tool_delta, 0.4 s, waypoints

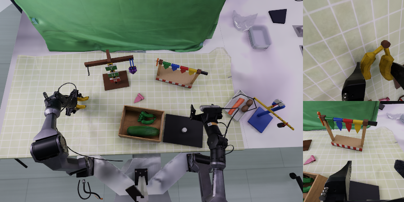R 303 851 245, -3 57 82, 100 1 3, 98. L -356 993 299, 14 96 25, 29 -29 91, 64. Camera 1045, 5 95 30, 100 -6 0

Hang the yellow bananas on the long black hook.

R500500500500500500501 L465545494470524542490
